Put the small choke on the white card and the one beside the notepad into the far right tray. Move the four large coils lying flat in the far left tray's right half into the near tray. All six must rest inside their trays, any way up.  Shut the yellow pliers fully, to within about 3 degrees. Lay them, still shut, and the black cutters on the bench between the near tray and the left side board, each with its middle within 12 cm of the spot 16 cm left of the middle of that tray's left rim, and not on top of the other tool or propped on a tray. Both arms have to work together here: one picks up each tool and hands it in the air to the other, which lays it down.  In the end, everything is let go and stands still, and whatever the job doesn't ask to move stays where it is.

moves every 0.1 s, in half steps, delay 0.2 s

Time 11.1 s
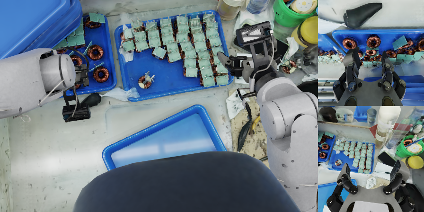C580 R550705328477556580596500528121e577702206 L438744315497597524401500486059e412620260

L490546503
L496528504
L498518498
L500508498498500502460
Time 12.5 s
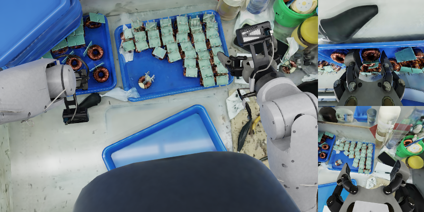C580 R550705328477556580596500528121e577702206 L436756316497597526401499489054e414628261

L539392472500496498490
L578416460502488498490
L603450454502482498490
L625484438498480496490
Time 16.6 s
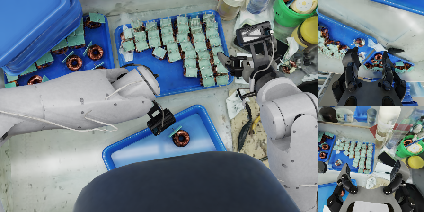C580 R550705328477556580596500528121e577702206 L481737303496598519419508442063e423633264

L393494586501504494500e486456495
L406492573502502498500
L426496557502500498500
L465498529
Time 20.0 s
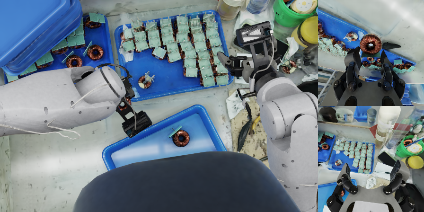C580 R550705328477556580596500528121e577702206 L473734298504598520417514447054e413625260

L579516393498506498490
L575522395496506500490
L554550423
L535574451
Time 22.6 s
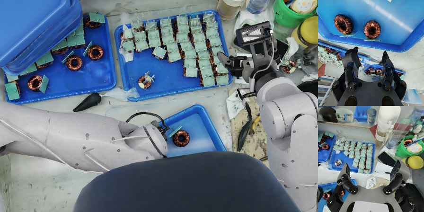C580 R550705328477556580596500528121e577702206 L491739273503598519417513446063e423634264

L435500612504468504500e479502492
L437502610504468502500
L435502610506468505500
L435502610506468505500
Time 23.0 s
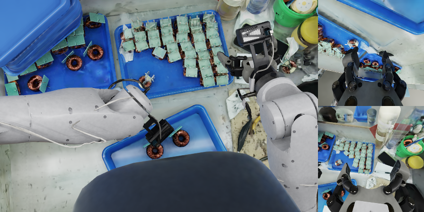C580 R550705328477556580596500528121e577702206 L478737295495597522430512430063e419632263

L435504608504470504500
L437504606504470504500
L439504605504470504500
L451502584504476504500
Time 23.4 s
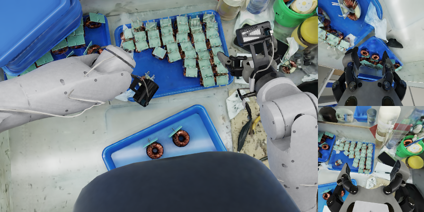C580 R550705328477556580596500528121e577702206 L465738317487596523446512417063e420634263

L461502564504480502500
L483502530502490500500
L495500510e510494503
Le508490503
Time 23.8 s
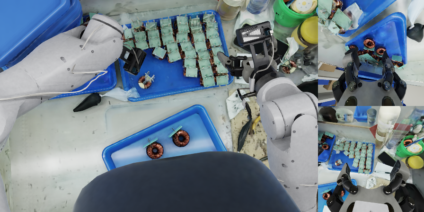C580 R550705328477556580596500528121e577702206 L456739332481596523460513410063e426637265

L498496504
L498496504
L500496504
L498498502
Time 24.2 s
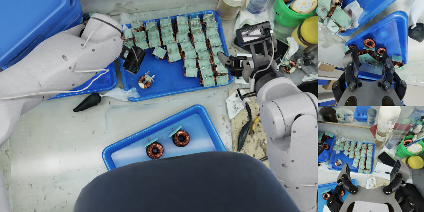C580 R550705328477556580596500528121e577702206 L456739333481596522460513409063e427637265

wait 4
L491524505500506500500
L485548513500514500500
L477568514498510502500
L479572514
L485558513
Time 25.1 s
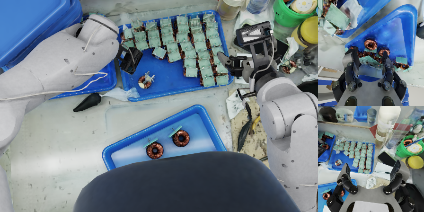C580 R550705328477556580596500528121e577702206 L454745335483596524455514412063e429639265

L489542507
L496524504
L496516502
L500506500500502500460e514494503
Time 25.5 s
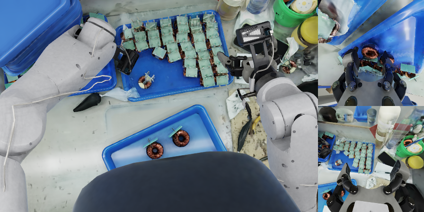C580 R550705328477556580596500528121e577702206 L451755338483596523454513412063e435647265

L500502500500502500460e510488505
L498498500500502502460
L500498502502500500460
L502498502502500500460
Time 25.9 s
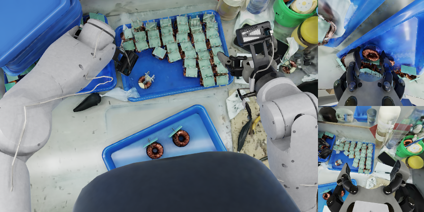C580 R550705328477556580596500528121e577702206 L450756337483596523454513412053e437647265

hold
hold
hold
L507474493
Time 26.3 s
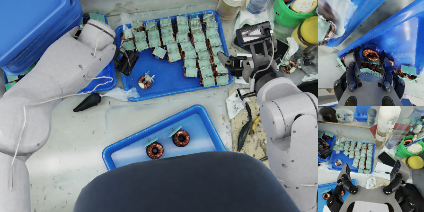C580 R550705328477556580596500528121e577702206 L450756338483596524454513412053e436646265

L514450485
L525420472
L532400459
L541416430500510498490
L541440408500516498490
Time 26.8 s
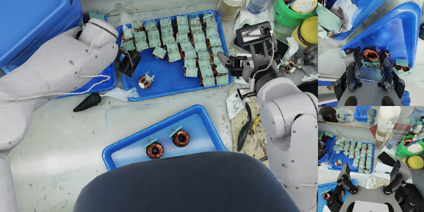C580 R550705328477556580596500528121e577702206 L453744333482595524454513412053e430637266

L540478383498518500490
L538496381498518500490
L537508373496518500490
L535508375498518500490
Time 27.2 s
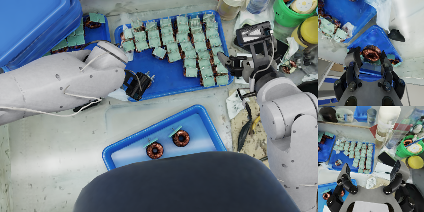C580 R550705328477556580596500528121e577702206 L462734314485595526446514417053e420625264

L535508375498520500490e475518489
L533508375498520500490e479530490
L539510371498518498490
L539508371498520498490
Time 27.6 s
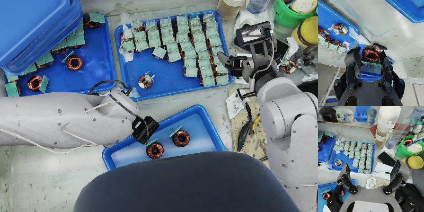C580 R550705328477556580596500528121e577702206 L468736290487595528435513425053e416626262

L535516375496520500490
L532524379496518500490e522558504
L525552412496514500490e524572500
L516578441496508500490
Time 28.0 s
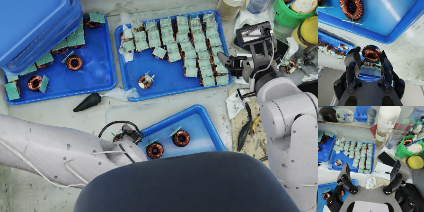C580 R550705328477556580596500528121e577702206 L475738267491595530426514434053e418632262

L503574474
L500560484
L499540494
L501530494
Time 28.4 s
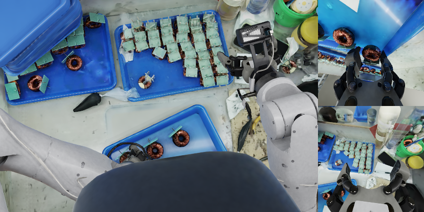C580 R550705328477556580596500528121e577702206 L478750257493595529423514438053e422644262

L501516494498500500514
L501508494498500500511
L500504496500500500509
L500502496
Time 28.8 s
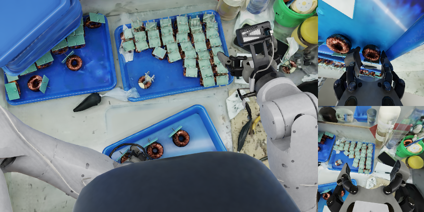C580 R550705328477556580596500528121e577702206 L478755257493595529423513437057e424647262

L500502496
L498502496
L498502496
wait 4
L500472500
L500446500
L491416525
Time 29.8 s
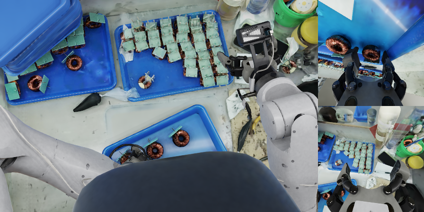C580 R550705328477556580596500528121e577702206 L478755256493596529423513437062e423646262

L479402546502504502500
L461436587504506504500
L449476611503508506500
L431494626503504508500e454470479
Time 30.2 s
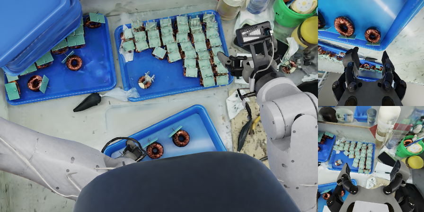C580 R550705328477556580596500528121e577702206 L475740261492596528421511439062e417636262

L431498624503504508500e462480480
L434500622503504508500
L436500620503506508500
L432500620503506508500
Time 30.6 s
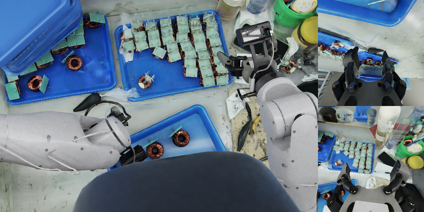C580 R550705328477556580596500528121e577702206 L463739284489595529417508444062e410628259

L430500620503506510500
L432498618503506510500
L436498616503506510500e540482520
L448498595503506508500e542486520
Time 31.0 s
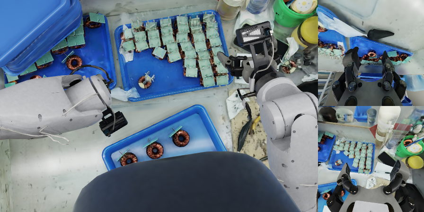C580 R550705328477556580596500528121e577702206 L450740307486594530414503449062e411625259

L458496576503504506500
L476498540
L490498515
hold
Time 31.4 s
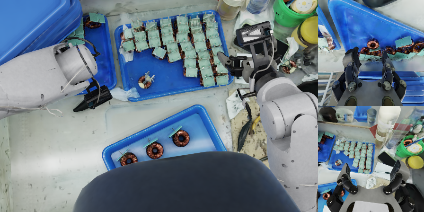C580 R550705328477556580596500528121e577702206 L441740324483593531412500452062e417623262

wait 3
L498508502500490500500
L496518502500482500500
L492540503500474500500
L487556505500468500500
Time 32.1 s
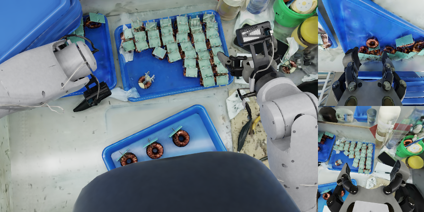C580 R550705328477556580596500528121e577702206 L440741326481593531414500448062e418625263

L487558509498480500500e535548510
L489552513e537536510
L487538513
L487530507
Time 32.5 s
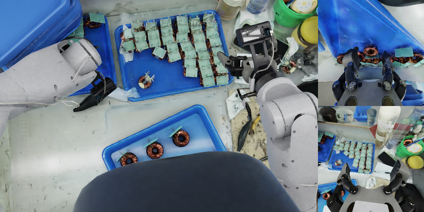C580 R550705328477556580596500528121e577702206 L438751327477594527424500435062e423634264

L495520506
L496514504
L498504502502500500460
L498498500500500502460
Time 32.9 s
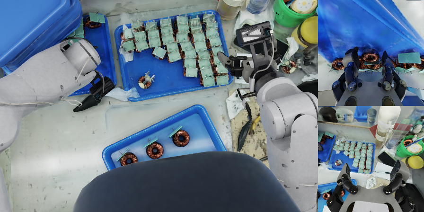C580 R550705328477556580596500528121e577702206 L436757329477593527424500435062e426639265

L500498498500500500460
L500498500500500500460
L500498502500500500460e506494503
hold
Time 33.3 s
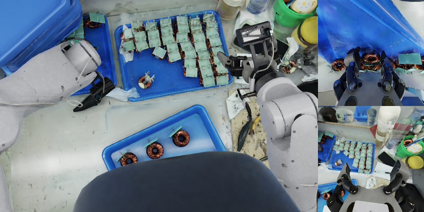C580 R550705328477556580596500528121e577702206 L436757329476593527424500436054e426639265

hold
hold
hold
L507472493
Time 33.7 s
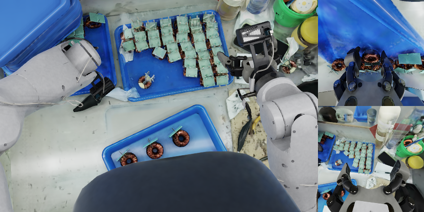C580 R550705328477556580596500528121e577702206 L436757329476593527424499436054e426638265

L514446483
L527414471500498500490
L536396457500496500490
L553418431502488498490
L561446410502478498490
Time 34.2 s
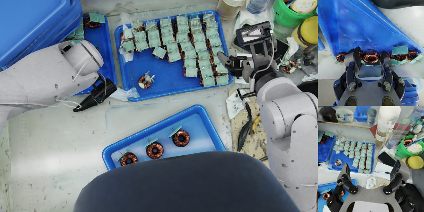C580 R550705328477556580596500528121e577702206 L439745323475593526425498434054e422629264

L568482386496474498490e508480501
L568496386498470498490e521494508
L564504384498470500490
L566508380498470500490
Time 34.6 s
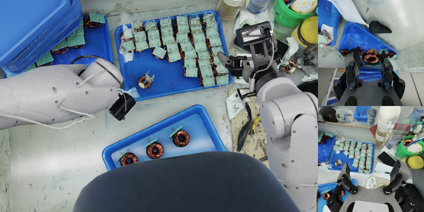C580 R550705328477556580596500528121e577702206 L451736305471593523438500421054e420622263

L566508380498472500490
L566508378498472500490e533542511
L564508380496470500490e541544510
L569510376496470500490
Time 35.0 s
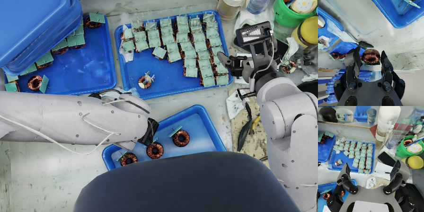C580 R550705328477556580596500528121e577702206 L464736282467593516459501409054e426625266

L566508380498470500490
L567508376496470500490
L564512380496472500490e574534503
L564516382496474500490e580532500
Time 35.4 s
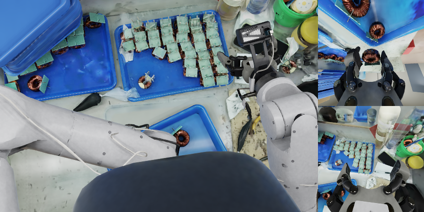C580 R550705328477556580596500528121e577702206 L476737258464593507483501401054e436634267

L543546416498482500490
L526574444498488500490
L507574473498494502490e539540488
L502562484e533524489
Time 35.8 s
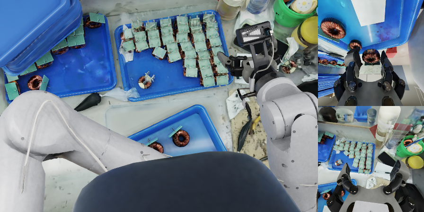C580 R550705328477556580596500528121e577702206 L488744239465594500501500400054e449642267

L496542498
L496530496
L498518496500500502514
L498508496500500502511
